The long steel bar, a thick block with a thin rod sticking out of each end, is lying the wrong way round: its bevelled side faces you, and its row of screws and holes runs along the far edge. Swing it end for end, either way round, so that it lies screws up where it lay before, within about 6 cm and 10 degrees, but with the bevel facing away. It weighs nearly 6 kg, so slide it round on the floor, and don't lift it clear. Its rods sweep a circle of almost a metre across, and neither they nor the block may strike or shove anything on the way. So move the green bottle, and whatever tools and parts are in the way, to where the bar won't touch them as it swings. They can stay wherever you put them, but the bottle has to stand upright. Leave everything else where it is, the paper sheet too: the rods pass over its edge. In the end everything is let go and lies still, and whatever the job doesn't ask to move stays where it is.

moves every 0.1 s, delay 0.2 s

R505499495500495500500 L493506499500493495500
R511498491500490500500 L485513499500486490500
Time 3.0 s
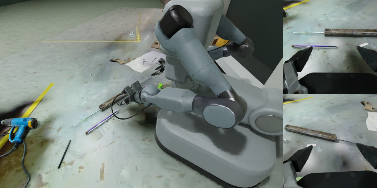C540 R527666521427559534542500591102e659584466 L465665433441560553565498576102e574589336

R517498489500487500491 L476515501501480487490e493533531
R518497487500486500491 L473518500501477485491e488538538
R521498486500485499488 L473518503501477484487
R523498484500483499493 L473519503502476484492
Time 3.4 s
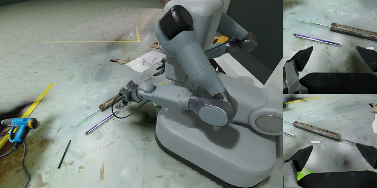C540 R530664518422558523528500596097e663578471 L459671431441570539545489588097e573597345

R524499483500482499491 L470518501502476485489e465537540
R523500483499482499493 L471520500501476484493e446533519
R521501482499483499492 L470520499499477484490
R519501481500483499494 L471520503501477484493
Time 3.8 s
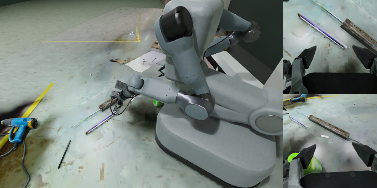C540 R538663511419558502503501600086e669567482 L449681430449584521507480598084e566612366

R518502478500482500494 L472521502501477484489e450521543
R516503478500482500500 L471521499501476483492e443515534
R516504478500483499495 L471521499500476483489
R514503478500483499500 L471522498500476484493
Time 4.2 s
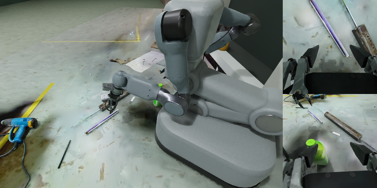C540 R544662502420558481478501597078e670560493 L440690430467594507469482593073e546622382

R512502480500486500495 L475522501501477484490e442500529
R511502483500488500500 L476522499501477483493e439495521
R508502487499491499500 L479517497500483487493
R506502491500493499500 L485512499500488491500
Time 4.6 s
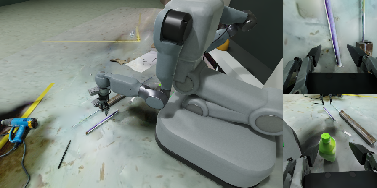C540 R549663494427558464457501590072e669557501 L430698429489599501437492577061e524624395

R503501495500496500500 L495507500500493495500e479496498
R501501498 L498503499500498498500e489499492
L500501497
hold
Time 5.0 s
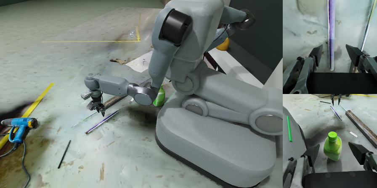C540 R550663491430558458450502586071e668556505 L425702429499600501425499566057e511622398

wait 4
R492507494 L501512500
R483514489 L503524501
R477519487 L504534500e492499485
R475521486 L504537500e488498482
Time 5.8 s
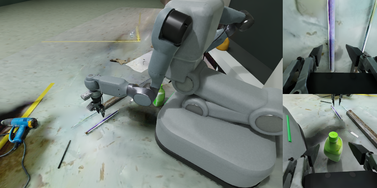C540 R548665489431558457449502586071e667559505 L425705429499600500426499567057e510622397

R478518488 L503531496
R482514491 L503524499
R489509495 L499513500e489497490
R494505497 L498507500e488497487
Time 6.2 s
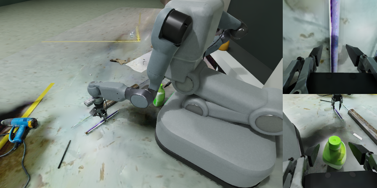C540 R540673484431558457449502586071e663571504 L427718429500600500426500567057e507621392

R497503500500501500460 L497503499499500501460
R499502501500501500460 L499501501500500500460
R500501501500500500460 L498499501500500500460
R499500500500500500460 L498499501500500500474
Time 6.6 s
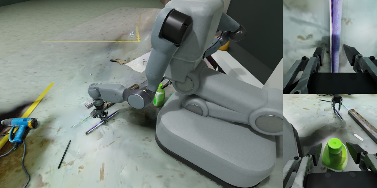C540 R538675483430558458449502586041e661574503 L427721429500600500425501567026e504620389

R499500500500500500469 L498499501500500501480
R500500500500500500469 L498499501500500501480
R500500500500500500469 L498499501500500500480
hold
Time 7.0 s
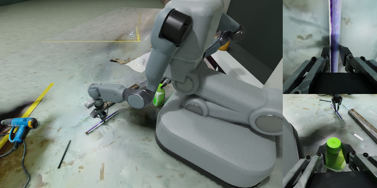C540 R537675483430558457449502586032e661575503 L427721429500600500426501567022e504620389

hold
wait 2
R501491503500502500490 L500491500
R502482506 L500482500
R506479518500507501490 L499478494501501501490
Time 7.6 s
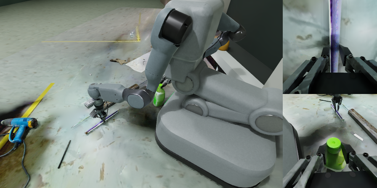C540 R538674483430558458450502587032e662573502 L427720429501600499426501567022e504620388

R509482530501513501490 L501479487500503501490e499498471
R516491542501518500490 L503485472500508500490e498496458
R518494548500520501490 L505491463499513501490
R520498552500520501490 L508497455499514500490
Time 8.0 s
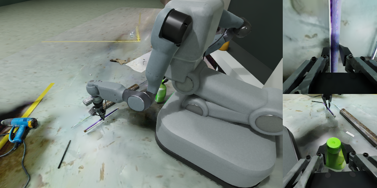C540 R542669492426559468462502593032e666566500 L427712426500600501428500569022e505620382

R522500553501521500490 L510500452500515500490
R521499553501521500490 L507500448500515500490e502483445
R521498552500521501490 L508501448499515500490e498477442
R521498554501521501490 L508501448499516501490
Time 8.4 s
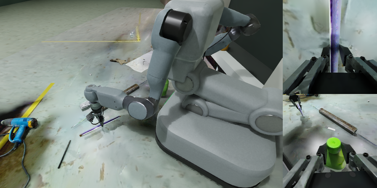C540 R550669513419558492491502600032e670561490 L429711408500600501444500583022e507617365

R521499554501521500490 L512502451500516500490
R521498553501521500490 L512501449499516499490e496466450
R521498553501521500490 L509500448499515500490e490459450
R521498554501521500490 L509501446498516500490
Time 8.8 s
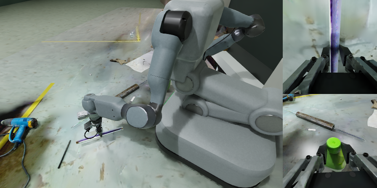C540 R560669533420558516522502598032e671560481 L432711389500600501465499594022e507607344

R519496555501520501490 L513503448499516499490
R519496555501521501490 L511505454499514499490e487458469
R519497554501521501490 L510508456498512499490e482459475
R517499549501518501490 L508515468498509499490
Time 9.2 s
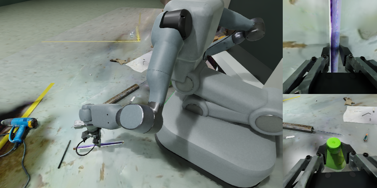C540 R569669554429559539550502587032e670564475 L434711370499600501487499599022e504592328

R515502545501516500490 L507520478499505499490
R510508531501511500490 L505520491
R504511518501507501490 L501518496e486498505
R501510508501503501490 L501512499e483493503
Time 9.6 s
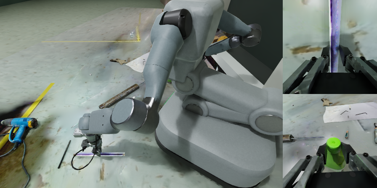C540 R576671571441559555570502572032e667572472 L436717359499600500498500600022e499584323

R500506504 L499506496
R499501503 L499503497
R498499502 Le496498501
R498499501 Le496498500
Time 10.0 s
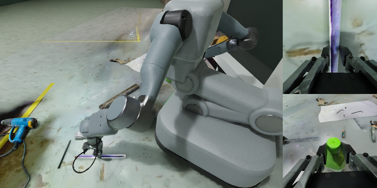C540 R578675574444559558573502569032e665576473 L437721359500600500498500600022e495583324

R498499500
hold
hold
R499499500500500500524 L499500499500500500524
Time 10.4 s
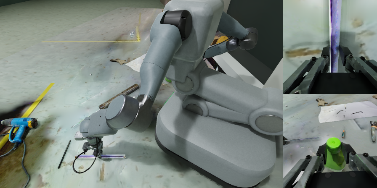C540 R577675574443558559573502569032e664577473 L437721359500600500498500600022e495583324

R499499500500500500524 L499500500499500500524
R499499500500500500521 L500500500499500500521
R501500500500500500506 L502501501500500500507
L502501501
L503501500
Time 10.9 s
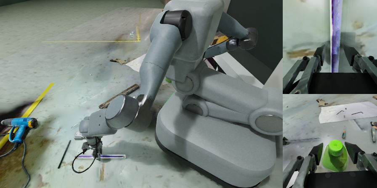C540 R577674574443558559573502569054e664577473 L436721358499600500498500600044e494583324

hold
hold
R508491493 L500488500
R515481486 L500476500
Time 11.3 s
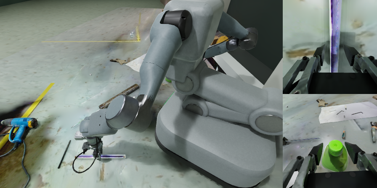C540 R577674574443558559573502569055e665575471 L436721359500600500498500600044e494581323

R516474479499499499500 L496465499
R513471476499497498500 L497462501e484458486
R498478473497491493500 L498469502e482461490
R485487471495487488500 L500477500
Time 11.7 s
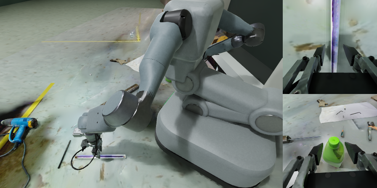C540 R583666567443559557572501570055e668566469 L437709358500600500497500600044e493573320

R468491472493481484500 L501489502
R461496472492478481500 L500496500
R456495473492477481500
R456496472492478482500 Le493493502
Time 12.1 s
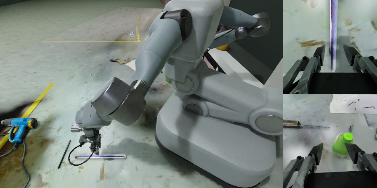C540 R575663556449578536552495585055e671556482 L437704359500600500498500600044e489564318

R455495473492478482500e474490602 L498499499e491492502
R455497472492477482500e444455640 L497499500
R456503472494475482495
R460510470496475483495e378440623
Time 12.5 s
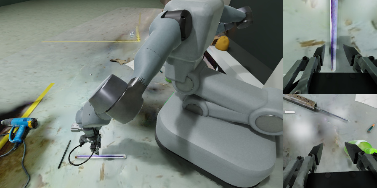C540 R561662546462591514528497596055e662551513 L437704358500600500498500600044e487563318

R459518474500475488500
R456525476503473491500e334451561 Le493493502
R455534470503472492500e350485528 Le493493502
R451535468503473495500
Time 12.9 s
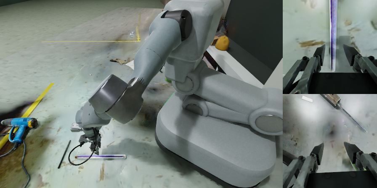C540 R542666535478598499494499600051e615530558 L437704359500600500498500600044e487563318

R452534470503475495500
R450533470502475496500
R448532472503474496500e409516468
R449533474503475496500e412515458
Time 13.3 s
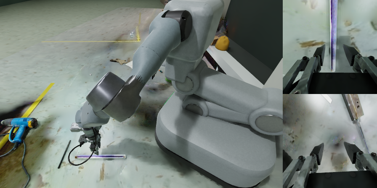C540 R521679523487599496456498590051e565530561 L436703359500600500498500600044e486562318

R447532474503475497500
R449533475504475497500 Le494494502
R449532475504476497500 Le494494502
R448531475503477497500
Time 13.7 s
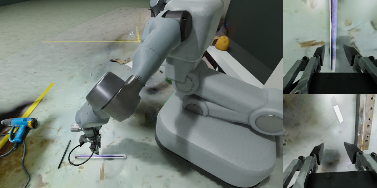C540 R500691510494600495426499567051e532537545 L436704359500600500498500600044e485561319

R458524483503483498500
R468518489503488499500
R485509497502493499500e495513489
R494503499e502507501
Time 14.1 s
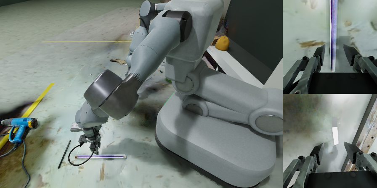C540 R482702500500600498410501543051e515546527 L436703359500600500498500600044e484560319

hold
hold
hold
hold
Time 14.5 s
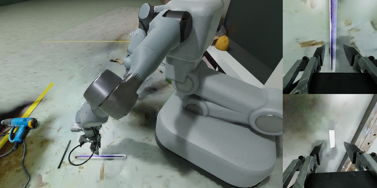C540 R479703500500600499408501539051e515551525 L436704359500600500498500600044e484560319

R501515500495500502491
R502528499490499504491
R505535503492500503492
R503534503495500502500e515535504
R500524501e512527502
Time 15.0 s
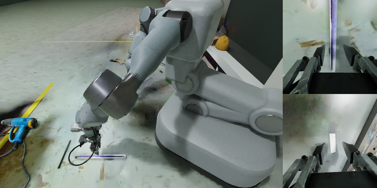C540 R479711499497599491408501538043e517555527 L436704359500600500498500600044e484560319

R499515501
R496506499
R498504498
R499502497
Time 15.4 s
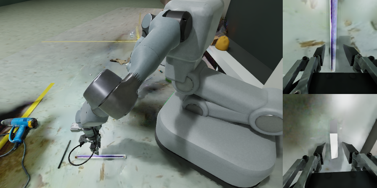C540 R480720500496599488408501538041e521565528 L436704359500600500498500600044e484560319

R500500498
R499499498
R499500498
hold
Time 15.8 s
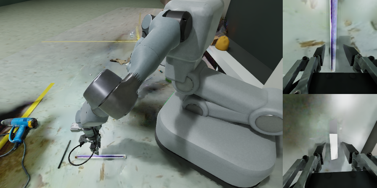C540 R480720500496599487408501538041e521566527 L436704359500600500498500600044e484560319

hold
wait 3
R500501500
R500501500500500500494
R501501500500500500494
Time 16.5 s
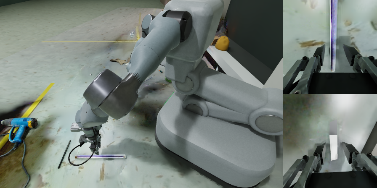C540 R479720499495599487408501538041e521566527 L436704359500600500498500600044e484560319

R501501500500500500488
R501500500500500500488
R501500500500500500488
R500500500500500500488
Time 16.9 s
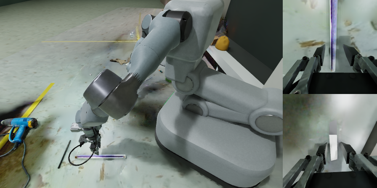C540 R479720499495599487407501538030e521566527 L436704359500600500498500600044e484560319

R500500501500500500488
R500500501500500500489
R500500501501500500490
R500500501501500500494
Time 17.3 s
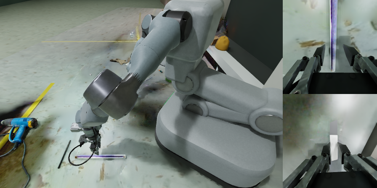C540 R479720499495599487407501538018e521566527 L436704359500600500498500600044e484560319

R500500500500500500494
R500500500500500500494
R500500501500500500504
hold
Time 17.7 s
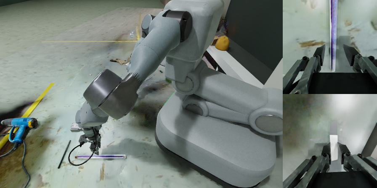C540 R479720499495599487407501538017e521565527 L436704359500600500498500600044e484560319

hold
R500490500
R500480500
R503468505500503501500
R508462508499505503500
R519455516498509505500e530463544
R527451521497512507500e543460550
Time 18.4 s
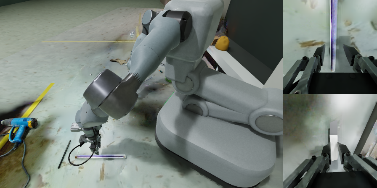C540 R480712502494599488409499540017e523557533 L436704359500600500498500600044e484560319

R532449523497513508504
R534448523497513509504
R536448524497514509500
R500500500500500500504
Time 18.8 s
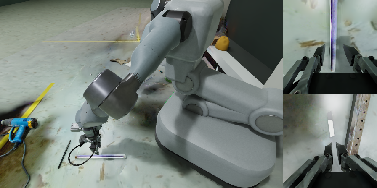C540 R490693513480597489418490556009e538543550 L436704359500600500498500600044e484560319

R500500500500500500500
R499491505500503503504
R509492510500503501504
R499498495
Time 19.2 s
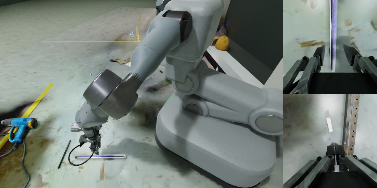C540 R495686518475596490422487562003e547537556 L436704359500600500498500600044e484560319

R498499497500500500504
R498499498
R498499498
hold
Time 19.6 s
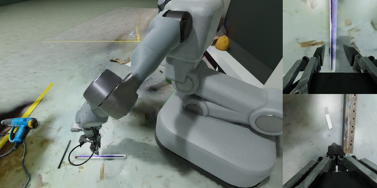C540 R496685519475596490423487563000e550536557 L436704359500600500498500600044e484560319

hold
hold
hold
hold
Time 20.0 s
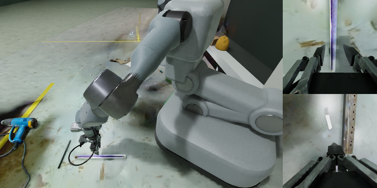C540 R496685519475596490423487563000e552535558 L436704359500600500498500600044e484560319

R511487507499503503490 L504500513500497499500
R521474515498505506500 L508500526501494499500
R534463521497508508500 L512501543502492499500
R538457520497509509500 L513500547502491499500
R541456520497510509500 L514500553502491499500
R540456519497510509500 L514500551502490499500
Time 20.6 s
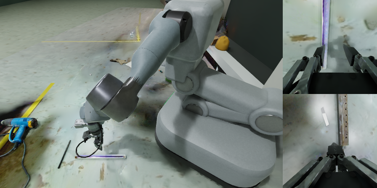C540 R505674526465593491430481569000e570528562 L440704369501600500488501599044e484565321

R539461517499513510500 L515500554503490498500
R537468513500517511500e618515472 L514499552502490498500
R536478507502521512500e586513473 L513499553502490499500
R533485502504524513500 L514499553502490499500
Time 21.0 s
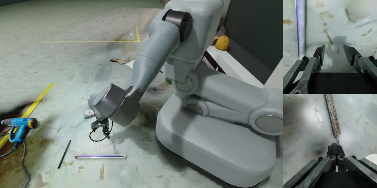C540 R521657536451587498446472580000e607522561 L447705388503600502473499596044e485576326

R532500503504526508500 L514500552502490498500e509536523
R532516500500526503500 L514500552502490498500e510536526
R520535504497526498500 L513500552502489499500
R515551505493526493500 L513500550501489499500
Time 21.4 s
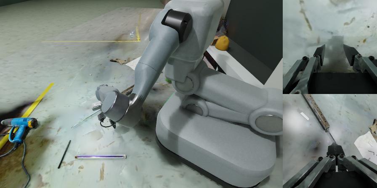C540 R536654540443578525486461591000e632535550 L454705411506600504457498590044e488591336

R507557511492527492500 L514499551501490499500
R505559513492527491500 L515500549501490498500
R501555515492519490500e473551497 L516501549502490498500
R497549519493510490500 L515502549501490499500
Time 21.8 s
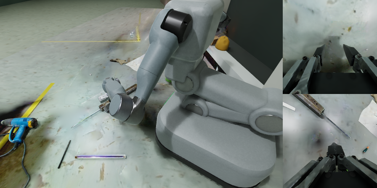C540 R542674541462586533513470594000e645564537 L459705429506600506445498583044e490601346

R491533532495495489500 L516502549501490498500
R487525534494484489500e443467556 L515501550501490498500
R485516543495477489500 L514501547501489498500
R484515541493474489500 L516501549501490498500
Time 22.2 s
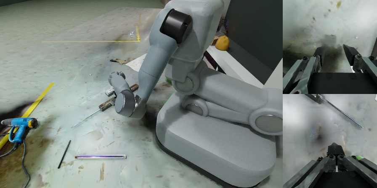C540 R539692548478595522511480597000e627572546 L466705451507599509431498572044e492611363

R485514545493473488500e448480526 L515501548501490498500
R484514547494475488500 L516501549501490498500
R482514542494476489500 L515502547501490499500
R483514541493476490500 L515502548501490499500
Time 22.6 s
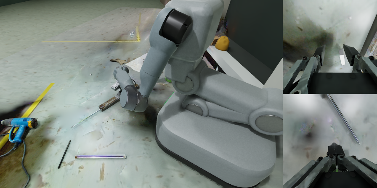C540 R532697561487599505474492596000e607563558 L472706469508599512422499562044e495616376

R485513541493476490500 L514502544500490498500
R486513542494477489500 L512501541500491498500
R489510535496483491500 L508502530500493499500
R492507529498489494500 L506501521500495500500
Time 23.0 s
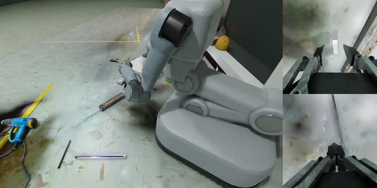C540 R523704575504599488437512577000e583565560 L478706490508599515413500549044e499619393

R499504518500495497500 L502501510
R501502509 L501500504
R502501502
hold
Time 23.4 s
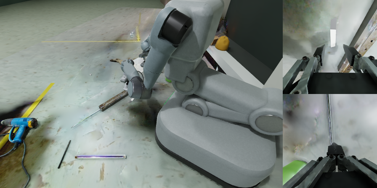C540 R520705582510599488431516570000e570569557 L480706495508599515411500545044e501619399

hold
hold
hold
hold
hold
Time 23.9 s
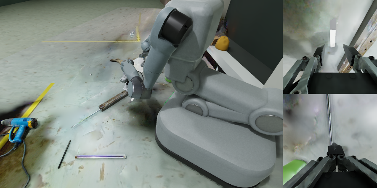C540 R520705582510599488430516570000e570569557 L480706495508599515411500545044e502619400

hold
L500513499499500500496
L500526497498499501500
L502532496497499500495
L504533497
L503524499
L501516499
